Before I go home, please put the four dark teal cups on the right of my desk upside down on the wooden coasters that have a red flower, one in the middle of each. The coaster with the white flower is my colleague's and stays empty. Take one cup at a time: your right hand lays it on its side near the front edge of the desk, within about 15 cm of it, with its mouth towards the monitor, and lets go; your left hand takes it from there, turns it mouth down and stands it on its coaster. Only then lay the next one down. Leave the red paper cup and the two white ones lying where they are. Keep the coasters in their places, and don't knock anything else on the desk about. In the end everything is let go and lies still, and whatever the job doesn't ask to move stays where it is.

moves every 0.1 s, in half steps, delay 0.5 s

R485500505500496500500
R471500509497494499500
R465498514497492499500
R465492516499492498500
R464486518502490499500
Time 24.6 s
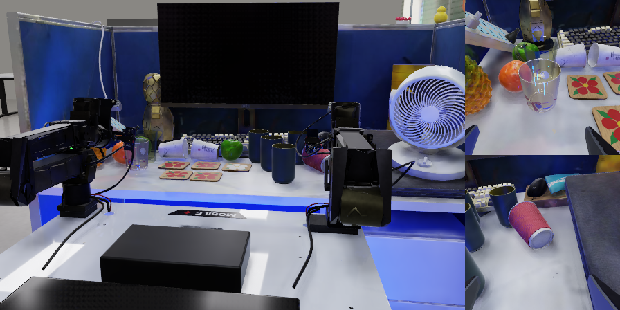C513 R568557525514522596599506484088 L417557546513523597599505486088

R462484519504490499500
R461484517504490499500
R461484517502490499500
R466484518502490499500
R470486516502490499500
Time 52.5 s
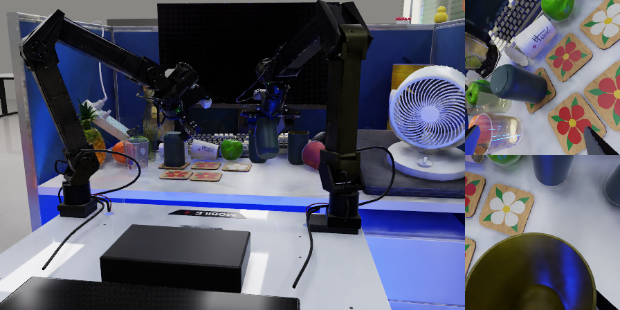C513 R523559559488586550599505516068 L463551554510559580559561448086

R490536444451506493490 L519514467499522530500
R491538448451506493490 L520514466499522530500
R493538452451504493490 L521514468501522529500
R494540456451504491490 L524516469501522529500
R495542459451504491490 L524514471501522529500
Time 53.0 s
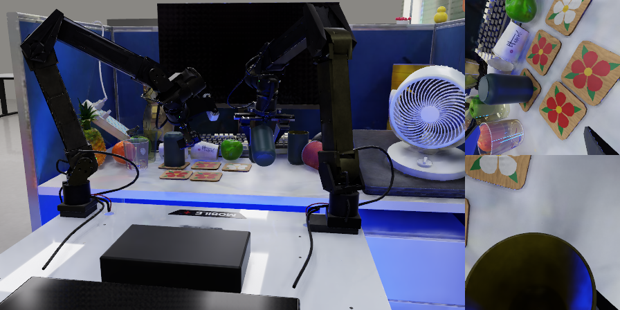C513 R520565549494598519599504510068 L468554544513563577534570437086

R500542466456504493490 L525514473501522529500
R503540470462504493490 L525514475501522529500
R505532477475504495490 L528514476501522529500
R505528482486502496490 L528514476501522529500
R503520484491500499490 L529516478501524529500
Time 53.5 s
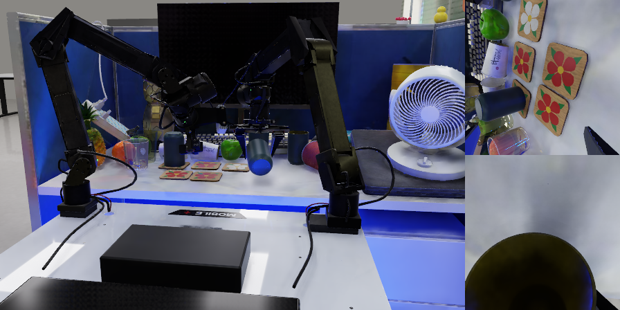C513 R517573542499599486600501505068 L475557535515567573506573432086

R504520486493500498490 L531516479499524530500
R504516486493500498490 L534516481499524530500
R504512486493500498490 L534516481499524530500
R503506484493500498521 L532516481499524530500
R503502484491500499521 L534516482499524530500
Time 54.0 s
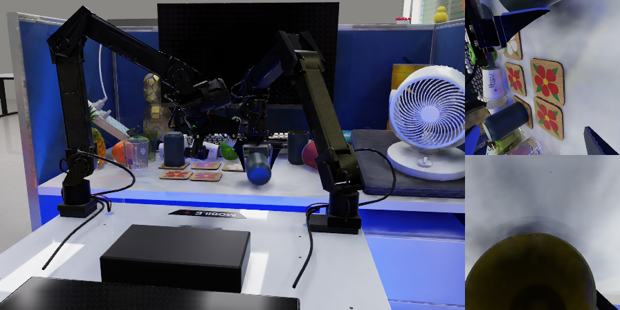C513 R517582540501595470600500503068 L484560528515570570476571434086

R503502484491500499515 L535518484497526530500
R504500486492500496500 L535518486497526530500
R506486485492500496500 L534516487499526530500
R507472489495500497500 L534516487499526530500
R515448495506500498500 L534516489499524530500
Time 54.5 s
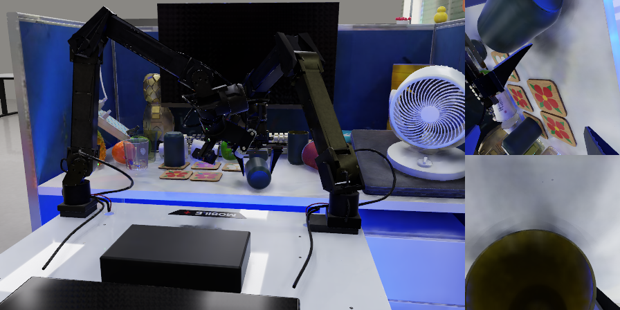C513 R517584540501595470600500503078 L492563524513573567453564439086

R523430501515498501500 L533516491497524530500
R537426505521498501500 L525516494499524528500
R548434505525498498500 L520514496498522526500
R544450505522498497500 L513512496499518523500
R545452510525498498500 L511510496499518521500
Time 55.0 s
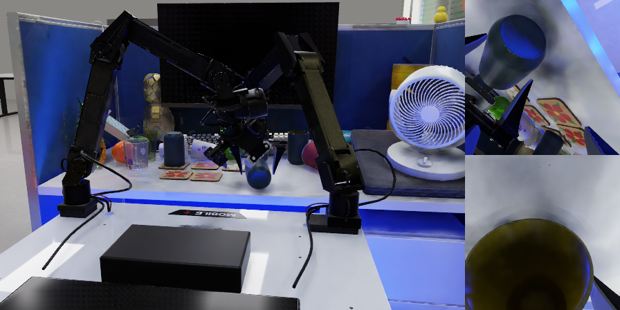C513 R517580538501595468600500503087 L504565521511577563429550451086

R552452512527498499500 L511510496499518523500
R551454513525498500500 L510510497499516521500
R551458515525496498500 L508510498499518523500
R556458515525496500500 L508510498499518523500
R553460514525496498500 L506510498499516521500
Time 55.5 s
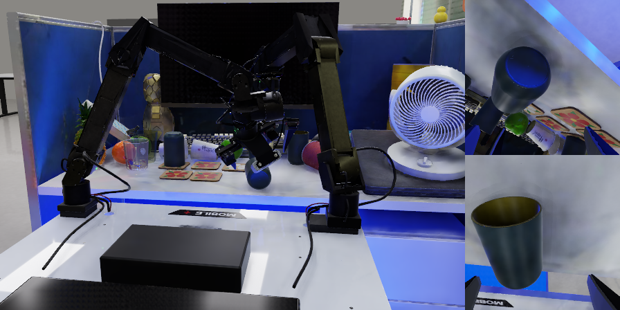C513 R525565540499599487600501503087 L510567520508579560415537463086

R556460515525498498500 L504510499499518521500
R556462515527496499500 L504510499499518523500
R554462516525498500500 L504508499499518521500
R545466515523496499500 L499508498499516521500
R535474512521496499500 L497508499498514520500
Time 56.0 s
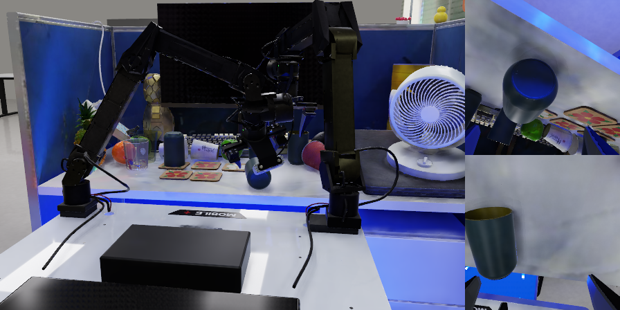C513 R538553543498600507600502504087 L514568520505581559407525474086

R531478511519496500500 L497508499499512517500
R525482511517498501500 L496508499499510517500
R518486509513498500500 L496508501501508515500
R513488508511498501500 L496508499500508513500
R513490508511498501500 L496506499499508511500
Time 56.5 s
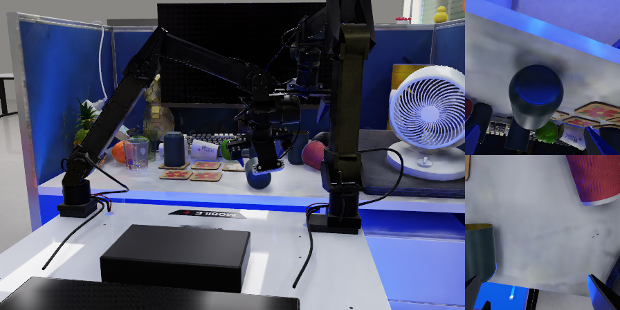C513 R549546545498597524600501505087 L516569519503581558402514485086

R513490506511498501500 L496506499499506511500
R511490507511498501500 L496506499499506511500
R511490509511498501500 L496508499499506511500
R507492508509498501500 L496506499499506511500
R502494506 L494506500499504509500
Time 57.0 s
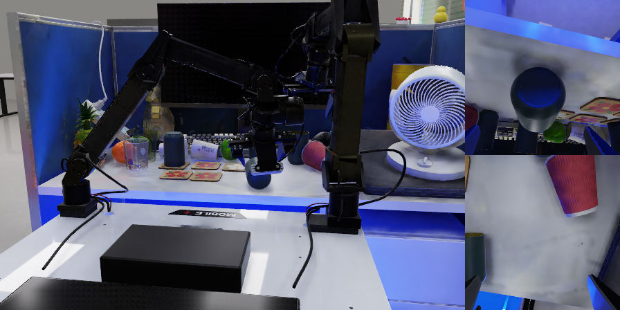C513 R555542547498594534600500506087 L518569519500582558400506492086

R499498504 L491508499500502506500
L492506501
R499498504 L492506501
R499498504 L494504500
L496504499
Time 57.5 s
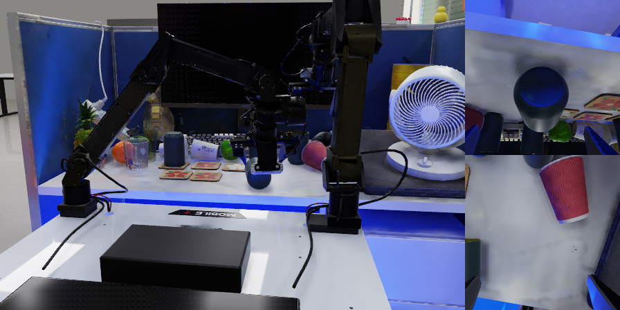C513 R557541547497592539600500506087 L518569519500582557400503496086

hold
hold
hold
L498514513
L498526526
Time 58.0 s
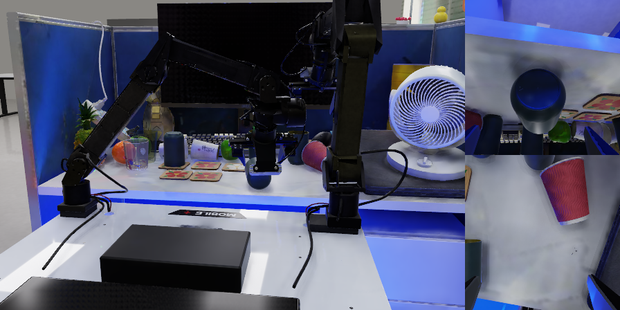C513 R557541548497592540600501507087 L517570519498582557400501496086

L500532534
L502532537
L503532535
L505532534
L504532532
L502532531
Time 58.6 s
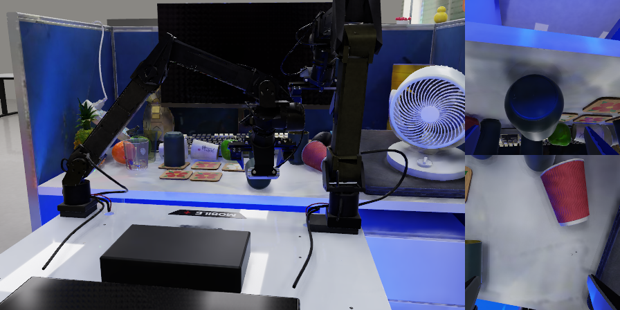C513 R557540548497592540600501507087 L517573521498582557400499497086

L504524524
L504518518
L503510510499500498467
L503506503497500499467
L503502501497500499480
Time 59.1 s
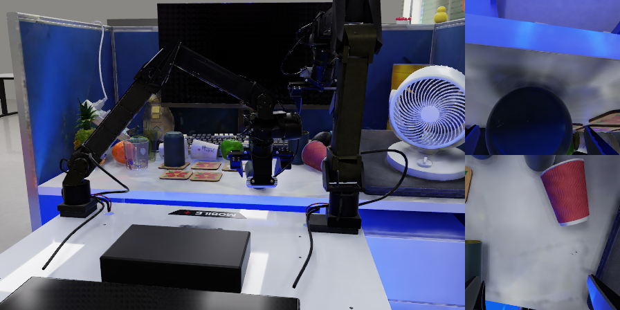C513 R557540548497591540600501507087 L516582530497582558400499497086

L503502501497500499488
L502502499497500499488
L504502499497500499488
L502488499
L500474500
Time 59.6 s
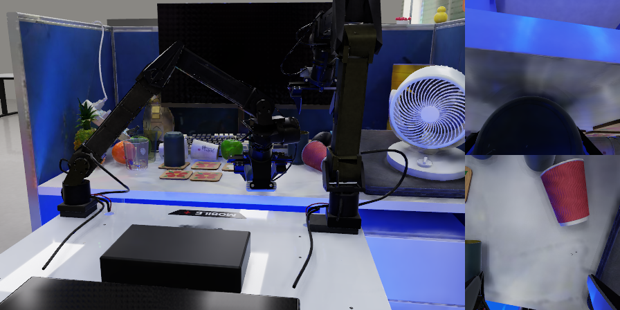C513 R557540548497591540600501507087 L516584532498582558400499497067

L496462501498492492490
L495450504499486485490
L494444508498476473490
L492446509496470468490
L490448508496470470490
L490450508498474475490
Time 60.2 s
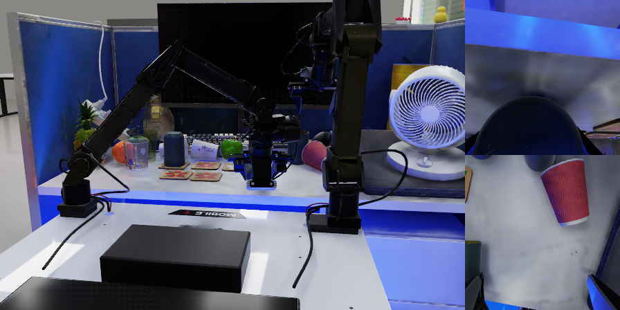C513 R557540548497591540600501507087 L516582532497583555400499496067

L493466504499484485490
L496482501500492494490
L499490503
L501490502
L501490504
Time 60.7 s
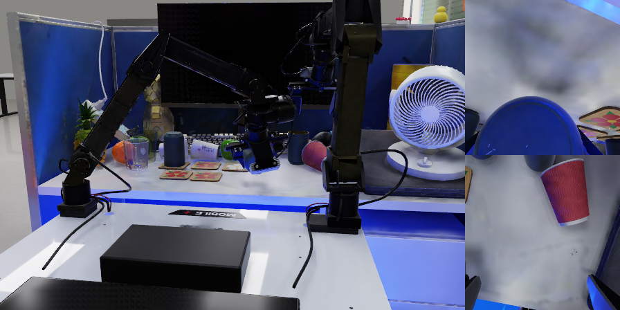C513 R557540548497591540600501507087 L514572533503585553404517478067

L501490504
L501490504
L501492502
L499494503
L499496503
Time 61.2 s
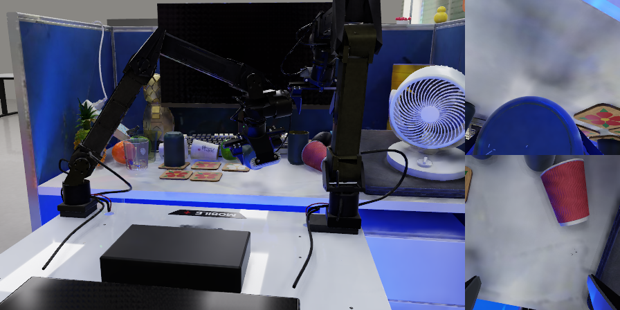C513 R557540548497591540600501507087 L514571533503585552405519475067

hold
hold
hold
L493490504502494493490
L489480510501486485490
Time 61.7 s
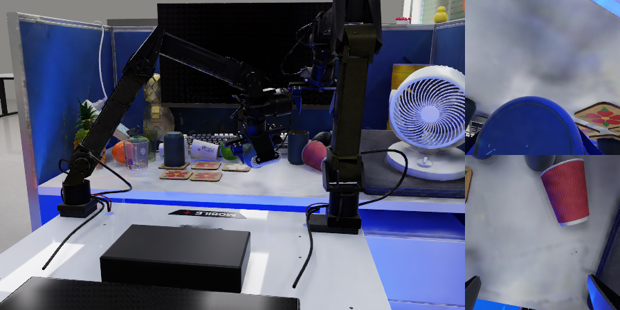C513 R557540548497591540600501507087 L514570533504585552405520474067

L485476520503476476490
L483480525503470472490
L483488526503468470490
L484490528502468468490
L487490530501466466490
L487492530501466466490
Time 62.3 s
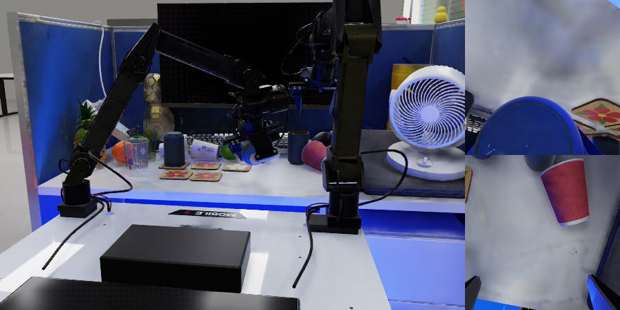C513 R557540548497591540600501507087 L512567534505584554408525469067

L487494530501466466490
L487494530504468467490
L487494532504468467490
L488496533503468465490
L488496533503466465490
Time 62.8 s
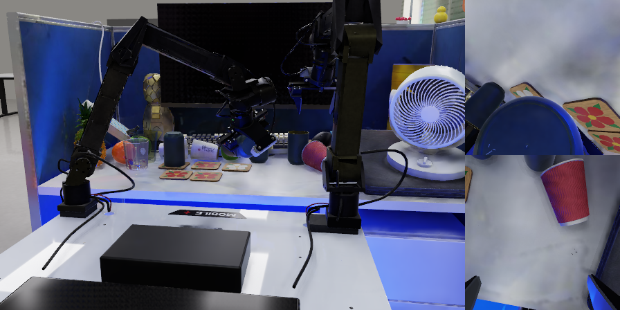C513 R557540548497591540600501507087 L507564541510581557427545449067

L488496533503466465490
L487496532503466465490
L487496532503466465490
L488496533503468465490
L488496533503468465490
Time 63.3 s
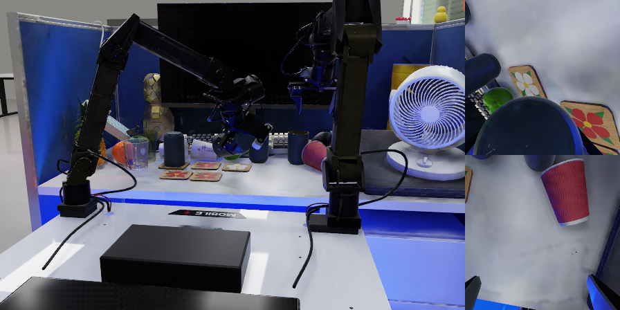C513 R557540548497591540600501507087 L502563549514576563458562434067

L486496534503466465490
L486496534503466465490
R500506513503496501500 L486496534503466465490
R502512527507494502500 L486496534505468465490
R504522545511490503500 L487496532505468465490
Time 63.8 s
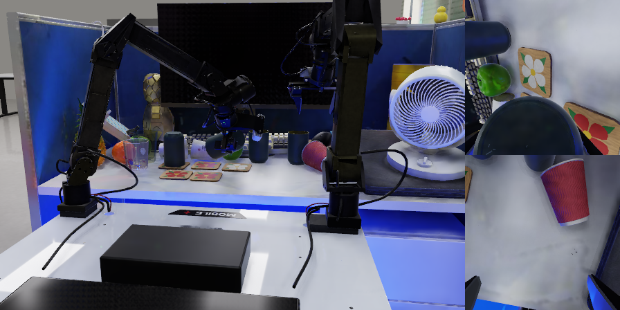C513 R557540548497591540600501507087 L498563555515572568489569429067

R504526556514488504500 L486496534503466463490
R501528561516486503500 L486496534503466463490
R502526563516486505500 L484496535505466465490
R503526562516486505500 L485498532505468465490
R503526562516484505500 L486498534503468465490
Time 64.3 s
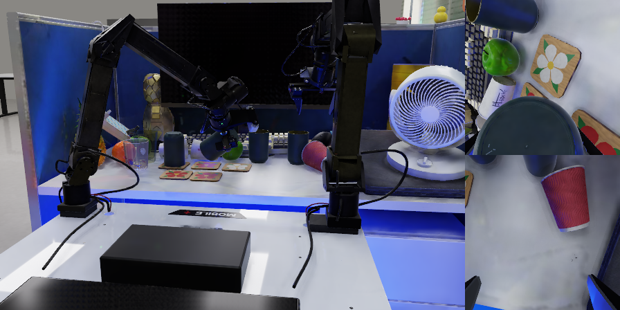C513 R557542551495590543600501509087 L494563562513567573524570432067

R502524558516484505500 L486500534503466465490
R501522554518484505500 L486502534503466465490
R499518549518486503500 L486504534504466467490
R498516545518486503500 L486502534506466467490
R499514540516484505500 L486502534505466465490
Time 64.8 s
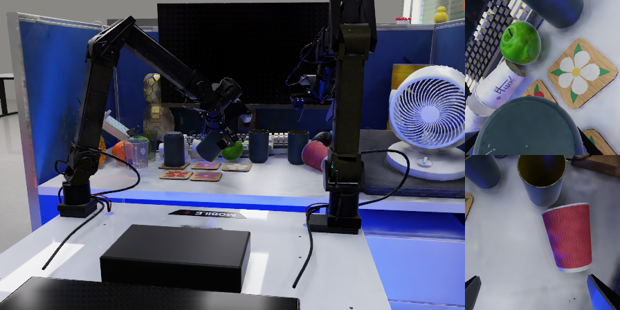C513 R558549564488585551598503519087 L489562570510562578557561444067

R502514537516484505500 L486502534505468465490
R500512532516484505500 L485502537503468465490
R497510530516486505500 L484504535503466465490
R496508527516486505500 L486506534504466467490
R498508526518484505500 L485508532504466467490
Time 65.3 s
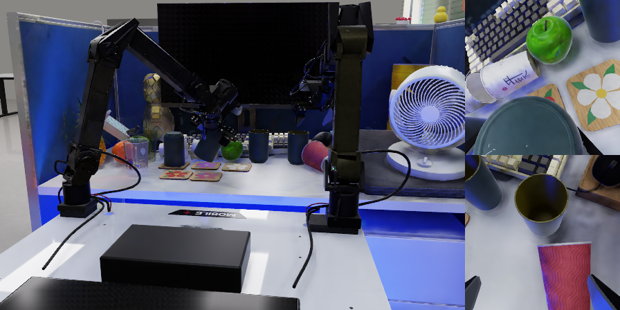C513 R559554576479578560596503529087 L485563577503559581582545464067

R497506522518484505500 L487510530504468467490
R498506520518484505500 L486510528506466467490
R497504518516484505500 L490514522505472471490
R497504516516484505500 L494514519505476475490
R495502510511490503500 L498510513503486484490
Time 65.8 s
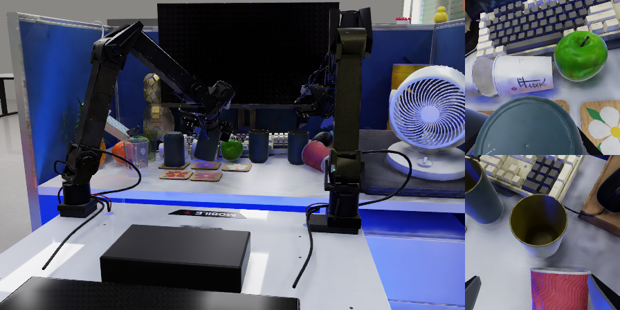C513 R560557583470569566592503539087 L480564584496557582597523488067

R494500508509492503500 L499510511502494493490
R497500509509492503500 L501512508
R496502506505492503500 L501512508
L502516506
L503518503
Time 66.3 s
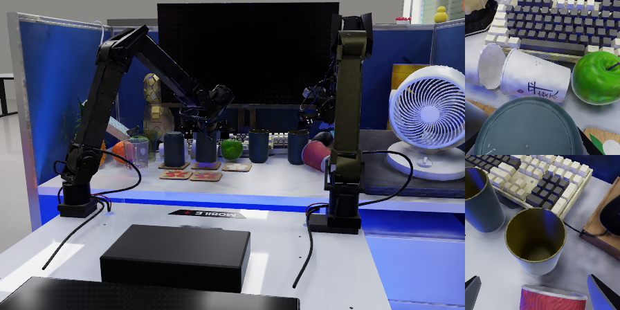C513 R560559587461560570587500549087 L477567589490557582599503510067

L503520503
L503518503
L503512503
L503508501
L503506501
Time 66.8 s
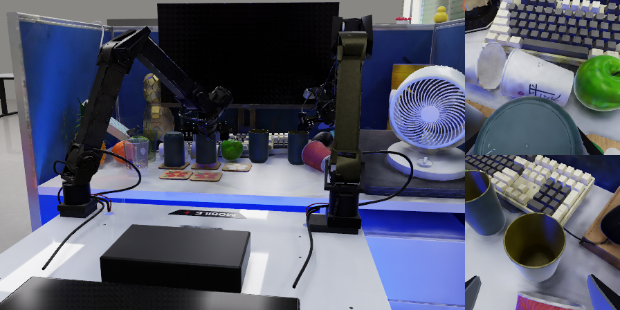C513 R560559588458557571586499552087 L477568590490556582599500512067

L504506501
L505506503
L503506503
L503504501
hold
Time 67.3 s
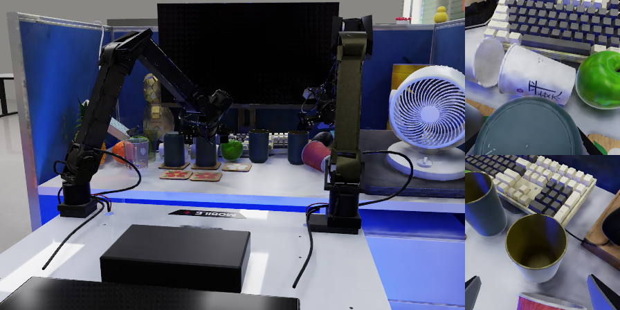C513 R559559588457557570585499553087 L477570590490556582599500512067

hold
hold
R501494515502496499500 L500500500500500500515
R502486531502492499500 L500500500500500500515
R490502535500486500500 L500500500500500500511
R478526530498482501500
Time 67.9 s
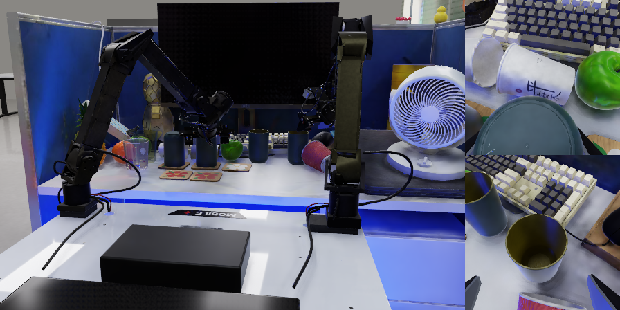C513 R559559588457557570585499553087 L477571590490556582599500512067

R472542524498482501500 L499492492
R466540524500480500500 L501482483
R470532523502480499500 L500470475
R475528519500480500500 L503460472
R480522511500482500500 L499458471
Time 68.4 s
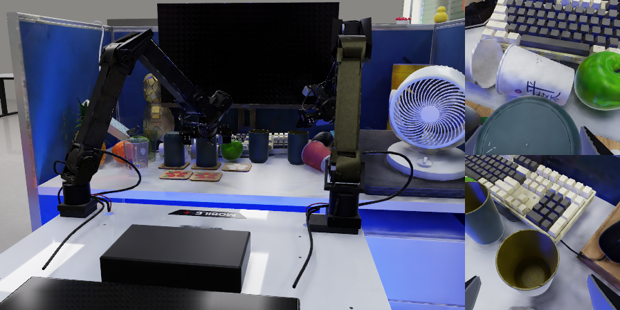C513 R559558594453556568582499557087 L477571590490556582599500512080

R483516506500486500500 L497458472
R488508502500492500467 L499456471500504506500
R492502501500496500467 L499454473501510515500
R494500502500498500479 L500454475502520525500
R496500501500498500486 L500454475502526531500
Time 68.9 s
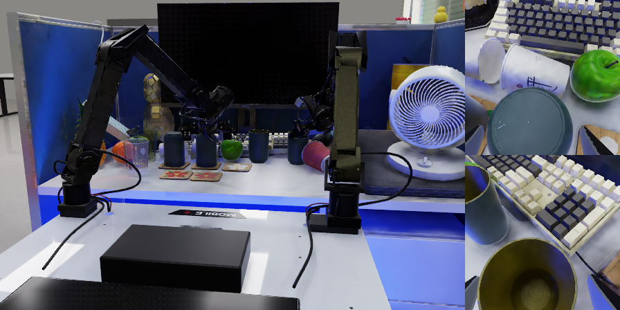C513 R553567599443556560573499569087 L478566586491556582599500511080

R496500499500498500486 L500454475500530534507
R497500499500498500486 L498458473499530536507
R497486499 L500460475500528532505
R496472501 L502464474499524528500
R499464503 L501478483499514515500
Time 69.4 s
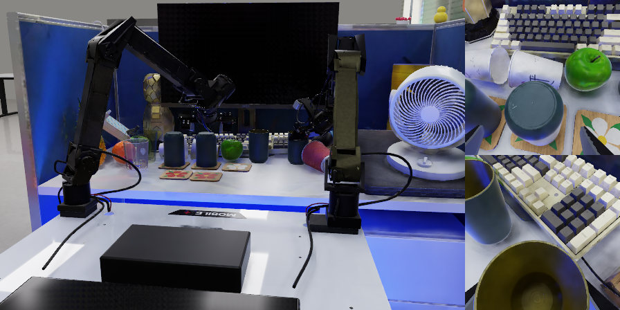C513 R551569600441556557569499572068 L479557580493556583600509502080

R501462502 L499490492498506507500
R501464502 L499494498
R500474500 L500494500
R501478497 L502492499
R502478493 L502494499
